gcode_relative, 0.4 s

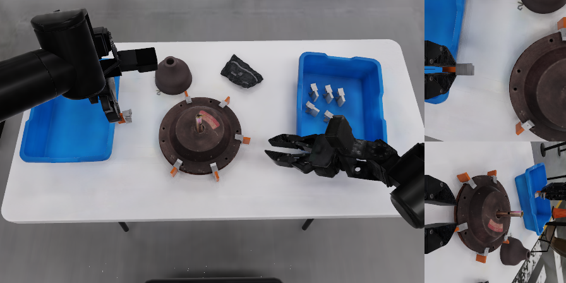R 424 -148 135, 35 76 -55, 91 -41 0, 25. L 511 243 147, -10 2 -100, -97 -22 9, 7. Camera 147 5 864, 38 -1 -93, -1 -100 0

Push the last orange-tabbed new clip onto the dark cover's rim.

T1 G91 G1 X0.0 Y0.0 Z0.0 A0.0 B0.0 C0.0 S25.2
T2 G91 G1 X11.3 Y-24.1 Z-46.4 A1.1 B-2.6 C-9.8 S0.0
